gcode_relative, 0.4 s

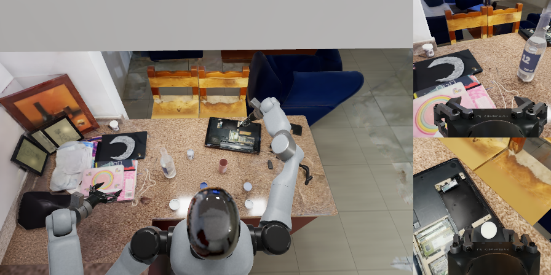R 757 -241 48, 30 33 -89, 75 -67 1, 57. L 296 466 173, 74 -31 -60, -38 -93 1, 102. Camera -150 23 1272, 55 -2 -84, -3 -100 0

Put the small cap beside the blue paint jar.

T1 G91 G1 X0.5 Y-0.5 Z-0.6 A0.1 B0.2 C-0.3 S2.6
